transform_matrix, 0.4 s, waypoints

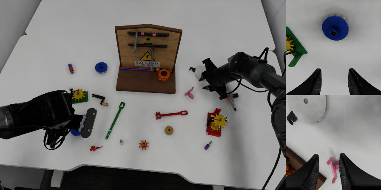R 456 -229 69, 32 24 -91, -78 -48 -40, 24. L 230 224 123, 24 31 -92, -97 15 -20, 32. Camera 16 -43 702, 50 5 -87, 10 -99 0
right matrix: 0.539 -0.777 0.324 0.456 -0.841 -0.483 0.242 -0.229 -0.032 -0.404 -0.914 0.069; gripper: 0.024
left matrix: -0.077 -0.968 0.239 0.230 -0.939 0.151 0.309 0.224 -0.335 -0.201 -0.921 0.123; gripper: 0.032

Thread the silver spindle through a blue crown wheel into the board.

right matrix: 0.925 -0.299 0.236 0.424 -0.326 -0.942 0.083 -0.293 0.197 -0.153 -0.968 0.067
left matrix: -0.438 -0.861 0.259 0.241 -0.743 0.509 0.434 0.200 -0.506 -0.002 -0.863 0.069
